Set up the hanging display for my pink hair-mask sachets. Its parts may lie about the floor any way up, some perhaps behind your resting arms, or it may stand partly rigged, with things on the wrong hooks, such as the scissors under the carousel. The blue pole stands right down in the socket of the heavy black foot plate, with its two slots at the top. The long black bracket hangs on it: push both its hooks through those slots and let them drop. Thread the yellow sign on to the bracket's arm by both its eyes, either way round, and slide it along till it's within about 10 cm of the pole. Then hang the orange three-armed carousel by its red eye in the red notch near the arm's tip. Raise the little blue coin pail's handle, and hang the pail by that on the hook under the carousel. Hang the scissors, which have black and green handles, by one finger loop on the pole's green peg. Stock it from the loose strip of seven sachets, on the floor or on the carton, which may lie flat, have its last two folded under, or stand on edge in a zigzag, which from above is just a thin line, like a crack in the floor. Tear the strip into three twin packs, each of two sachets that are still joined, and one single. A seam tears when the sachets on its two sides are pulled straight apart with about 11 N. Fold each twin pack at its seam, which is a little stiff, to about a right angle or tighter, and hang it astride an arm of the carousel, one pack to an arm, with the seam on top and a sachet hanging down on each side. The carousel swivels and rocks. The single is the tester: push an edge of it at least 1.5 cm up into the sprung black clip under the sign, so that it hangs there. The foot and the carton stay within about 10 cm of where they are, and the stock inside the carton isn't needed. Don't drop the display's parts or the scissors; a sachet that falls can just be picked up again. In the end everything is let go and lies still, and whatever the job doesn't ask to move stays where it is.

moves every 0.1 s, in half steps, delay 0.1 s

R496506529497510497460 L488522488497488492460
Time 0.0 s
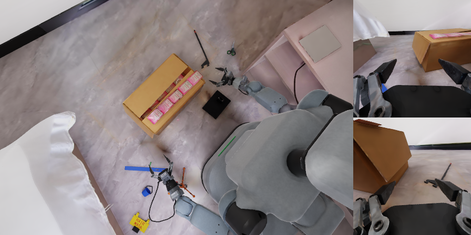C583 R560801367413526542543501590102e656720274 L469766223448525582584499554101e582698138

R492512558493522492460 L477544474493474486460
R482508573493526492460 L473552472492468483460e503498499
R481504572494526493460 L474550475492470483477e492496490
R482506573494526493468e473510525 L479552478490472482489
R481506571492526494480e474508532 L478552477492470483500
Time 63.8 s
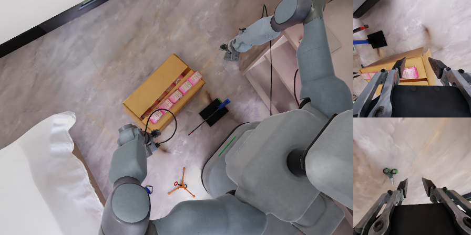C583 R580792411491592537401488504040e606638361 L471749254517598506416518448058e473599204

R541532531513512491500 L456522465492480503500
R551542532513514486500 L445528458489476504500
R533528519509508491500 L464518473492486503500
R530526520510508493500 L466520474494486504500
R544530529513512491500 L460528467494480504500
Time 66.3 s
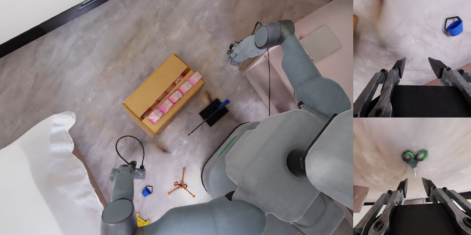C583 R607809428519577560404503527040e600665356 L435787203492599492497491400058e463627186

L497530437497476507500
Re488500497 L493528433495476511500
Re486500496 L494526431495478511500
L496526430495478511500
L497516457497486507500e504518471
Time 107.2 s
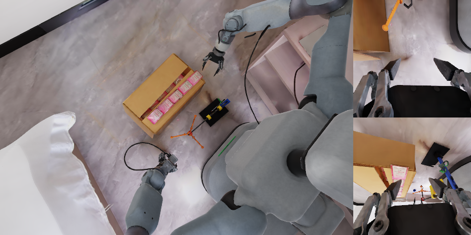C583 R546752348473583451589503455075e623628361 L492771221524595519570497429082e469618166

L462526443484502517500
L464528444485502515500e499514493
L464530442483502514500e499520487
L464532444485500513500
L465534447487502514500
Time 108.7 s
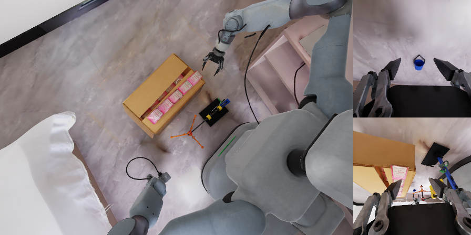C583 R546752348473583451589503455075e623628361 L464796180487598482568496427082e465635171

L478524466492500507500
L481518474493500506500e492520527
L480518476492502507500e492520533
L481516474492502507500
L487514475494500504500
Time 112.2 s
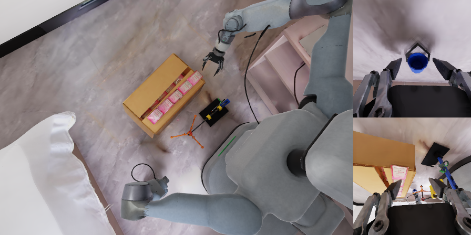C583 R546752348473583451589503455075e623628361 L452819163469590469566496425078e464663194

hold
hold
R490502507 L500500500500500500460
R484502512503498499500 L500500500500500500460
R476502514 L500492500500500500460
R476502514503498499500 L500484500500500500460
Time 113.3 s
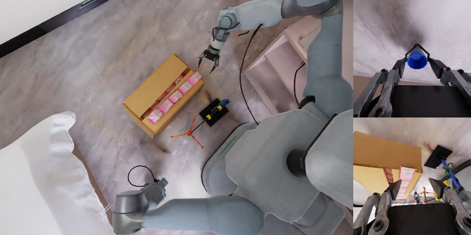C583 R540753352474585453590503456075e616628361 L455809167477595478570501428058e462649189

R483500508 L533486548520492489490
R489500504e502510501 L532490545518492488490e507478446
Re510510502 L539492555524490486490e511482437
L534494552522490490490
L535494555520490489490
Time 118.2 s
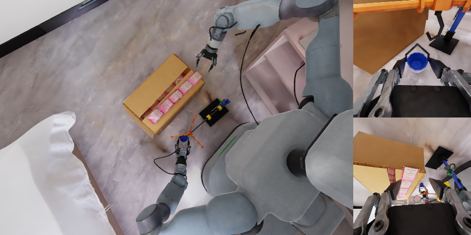C583 R537753354476585454590503457075e617632361 L512798255515545588599496485058e477682165

L533480554
L530472540e505502489
L523462512e506486468
L513454495
L507468484
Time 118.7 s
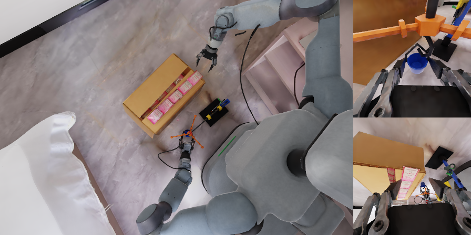C583 R537753354476585454590503457075e617632361 L519793262515545588599496485058e478682164

L506482483
L510498483
L515504485
L518506488e514508484
L513508495e514512484
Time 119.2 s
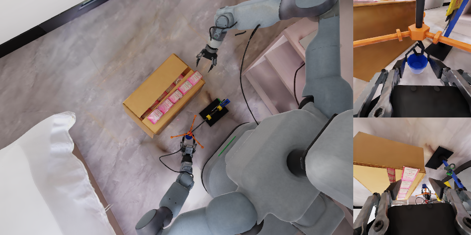C583 R537753354476585454590503457075e617632361 L521790258515545588599496485058e478679160

L505512498
L504512500
L503512499
L498514499
L497510501
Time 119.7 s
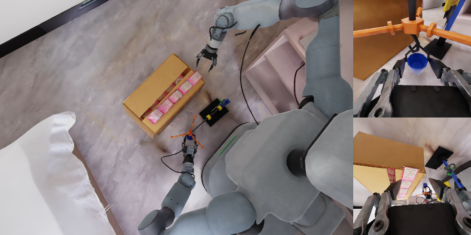C583 R537753354476585454590503457075e617632361 L523792257515545588599496485058e480682159

L497504501e506504492
Le507502490
hold
hold
hold
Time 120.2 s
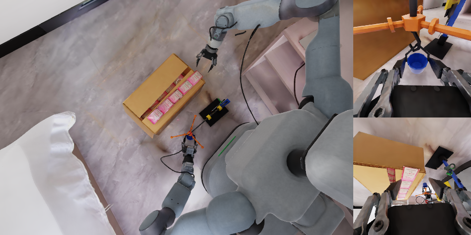C583 R537753354476585454590503457075e617632361 L523793258515545588599496485058e481683158

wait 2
R495502496509504495500 L500500500500500500522
R492506494515508491500 L500500500500500500522
R485500485518508490500 L496496474500500500520
R486500483518508488500 L493492447500500500507
R486500483516506490500 L498476436501512498500
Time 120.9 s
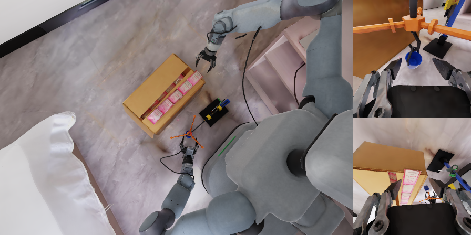C583 R536755353479591466587501451075e616629361 L522793255515544588599496485078e481681156

R487500485513504491500 L506456443502522495500e499442453
R490500489510504493500 L495452463502520495500e501446459
R488500488511504494500 L484444482503522499500
R490502489515506491500 L480432495504528502500
R489500486510504493500 L474446504505520504500
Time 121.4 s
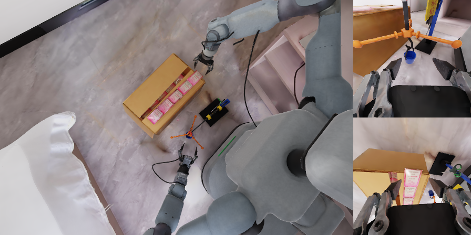C583 R534756351485596478584501446075e611625360 L522782243534543584594493466078e481668147

R490500489510504493500 L471450520504518506500
R490502493512506492500 L473446530502522505500
R488500488511502494500 L460442539506518507500
R488500488510504493500 L462450546506514507500
R487500490510506493500 L462460551503512508500
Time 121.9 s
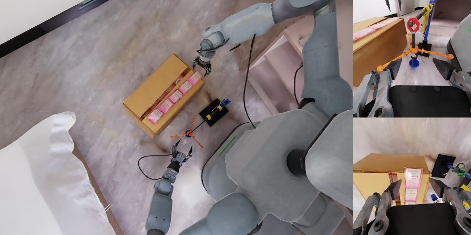C583 R532757350491599487581500442075e605623359 L515771247546543578587498450078e479659145

R487500490511504494500 L460458559505512509500
R493500490506502496500 L476472538504508506500
R492500488507502494500 L478476540502506505500
R493502492510504493500e460488486 L475478550500506504500
R489504486511504494500 L464466570505506509500
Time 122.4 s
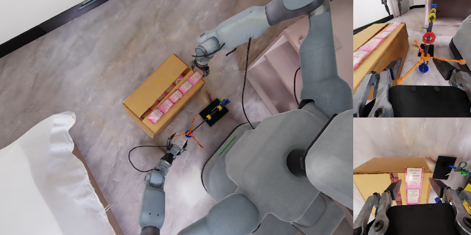C583 R530758348496600497578501438075e599622357 L508763258550545574581504442078e477657147

R495502496509502495500 L477480542504504506500
R494500493507502494500 L479484543502504505500
R492502494510504493500 L478486554499506506500
R488504492511504494500e443482475 L472476573501506507500
R492502494506502496500e450474475 L480486546
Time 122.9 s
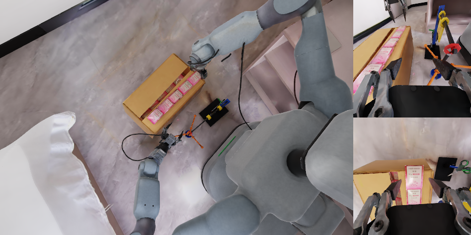C583 R528759346502600505576502435075e590620355 L501758272551547572578509438078e474659153

R495498502510502493500 L484492545500502504500
R493500501512506492500 L485496557497502507500
R488502492512506492500 L485486577497504507500
R492504494506502496500e451478467 L489490548
R493502497e457468468 L494496548497502503500
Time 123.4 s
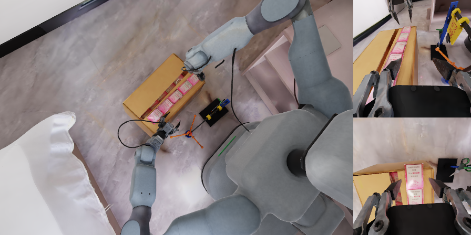C583 R527759345508599512573502432075e580618350 L498756286551551569576512436078e470661163

R499496513 L495504559492502503500
R499496508 L500496579494504504500
R497496503 L496496549
R495496502e480482480 L501500547493502501500
R496498500e477480479 L504506559487502501500
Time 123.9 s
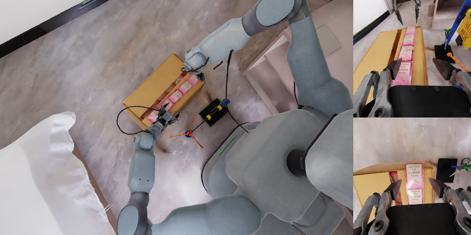C583 R527760345509599513573503432075e576614346 L497757299550557565574510434078e466663174

R499498506 L511498573488504501500
L503498547493502501500
L503500537491502500500
L504502535489504500500
Re485488485 L509498539492504499500
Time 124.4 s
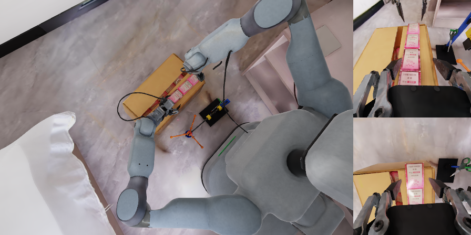C583 R527759345509599514573503432075e573612344 L499758311552563558572503431078e465664188

Re485488485 L502500529494502499500
L504502521494502499500
L503500519
L503498517496500500500
L504500515
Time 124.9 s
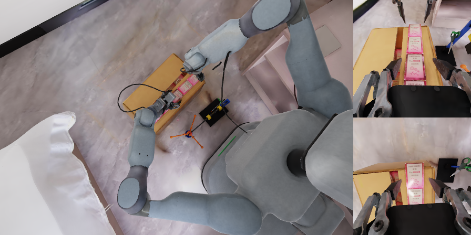C583 R526759345508599514573503432075e572611342 L500758317553566553571500430078e464664196

L505498518496502498500
L504500515
L500498511
L500498504
hold
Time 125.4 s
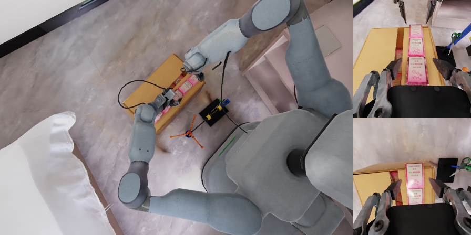C583 R526759345508599514573503432075e571611342 L501758320554567551570497429078e465664200

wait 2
R500510500499500502500 L503510503504500495493
R500520500498502504500 L505520504508502493493
R503524497 L503530497505500494494
R505520498 L501524498504500495500
R502516496497500501500 L502518501504500495500
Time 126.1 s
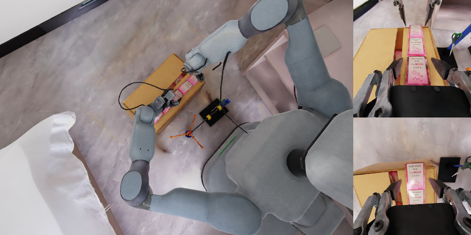C583 R526762346507599513573504432075e572613343 L502761321557563553570498428072e466668201

R502516496497500503500 L504516502504500495500
R504516500 L504516502505500494500
R504512500 L503512499
R503512499 L501512498
R502512501 L502510501
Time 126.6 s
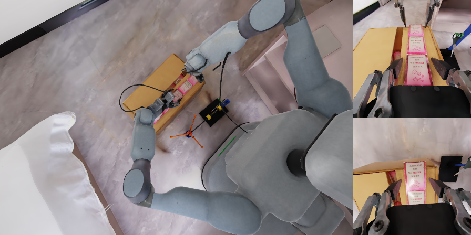C583 R526765345505599512573504431075e572615344 L502765321559559555570498428072e467671202

R503510499 L502506501
R503506499 L501504498
R503504499
hold
hold
hold
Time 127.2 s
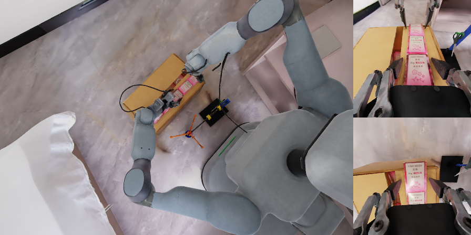C583 R526766345505599512573504431075e571616344 L502765321559558555570498428072e467672202

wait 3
R501504498 L501504498
R503510499 L501508498
R501508498 L501508498
L502504501
hold
hold
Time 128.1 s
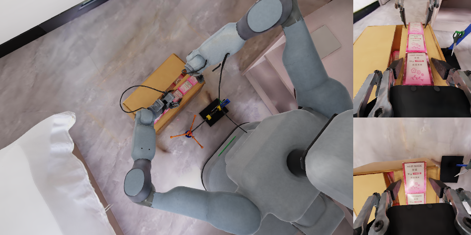C583 R526767345505599512573504431075e571617344 L502767320559558555570497428072e467672202

hold
hold
L500500500500500500495
L500500500500500500495
L500500500500500500495
L500500500500500500495
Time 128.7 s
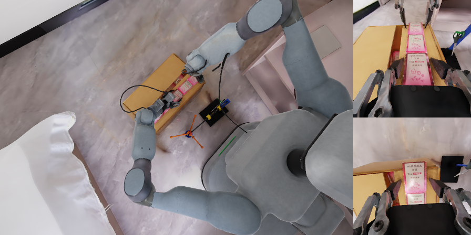C583 R526767345505599512573504431075e571617344 L502767321559558555570497428068e467673202

L500500500500500500495
L500500500500500500495
L500500500500500500495
L500500500500500500495
L500500500500500500495
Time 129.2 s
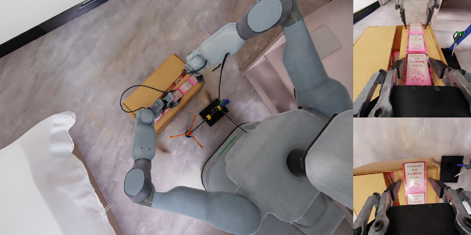C583 R526767345505599512573504431075e571617344 L502767321559558556570498428061e467673202

L500500500500500500495
L501500498500500500495
L501500498500500500495
L500500500500500500495
L500500500500500500509
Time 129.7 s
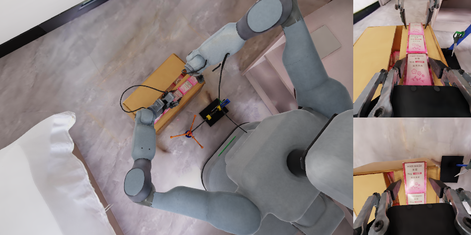C583 R526767345505599512573504431075e571617344 L502766321559558556570498428059e467673202

hold
hold
hold
R500500500500500500460
R500500500500500500460
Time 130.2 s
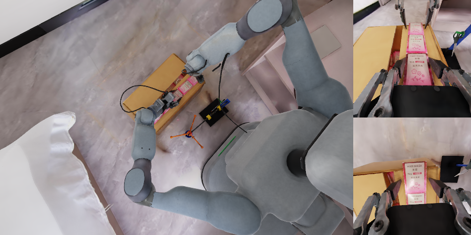C583 R526767345505599512573505431071e571617344 L502767321559558556570498428059e467673202

R506502496498500499460
R507504494498500499460
R507504494498500499460
R507504494498500499460
R506496492487500509490
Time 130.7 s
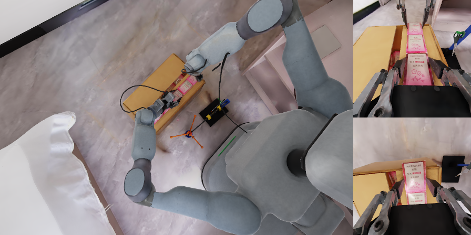C583 R525767346505599512573505431059e573617345 L502767321559558556570498428059e467673202

R504490491475500522490
R503484488471500526490
R499480487471500526490
R493478486471500526490
R491480485470500528490
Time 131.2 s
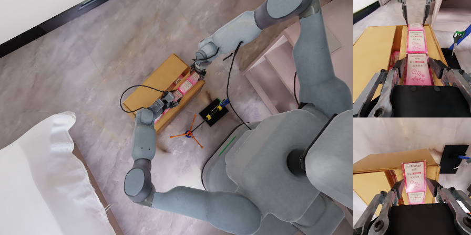C583 R526764345485599492572505431059e588617353 L502767321559558556570498428059e467673202

R488480482470500528490
R487484481471500526490
R483486479472498527490
R482486477472498527490
R484488477473500525490
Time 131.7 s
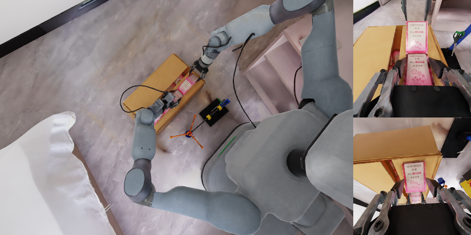C583 R522759341462586467571505430059e603623359 L502767321559558556570498428059e467673202

R485492480477500522490
R490496484482500516490
R491496487486500511490
R491494487486500511490
R491496487486500511490
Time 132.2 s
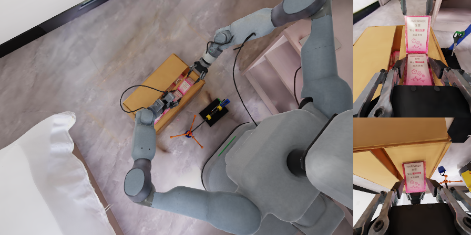C583 R519757337449572454571505430059e609632361 L502767321559558556570498428059e467673202

R492498490488500512490
R493498490490500508490
R498498495494500504490
Re513512501
Re513508501
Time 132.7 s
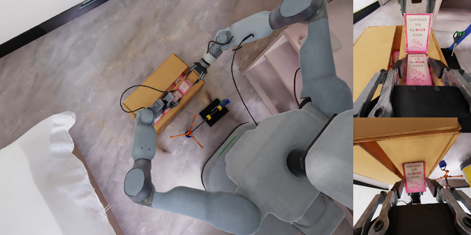C583 R517756336444564448570505429059e610637361 L502767321559558556570498428059e467673202

hold
hold
hold
hold
R501500498500500500518
R501500498500500500518
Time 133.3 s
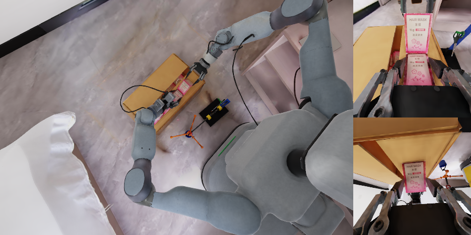C583 R517756336443564448570505429059e611638362 L502767321559558556570498428059e467673202

R500500500500500500516
R499500502500500500506
hold
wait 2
R495502498511500490500
R491504491520500480500
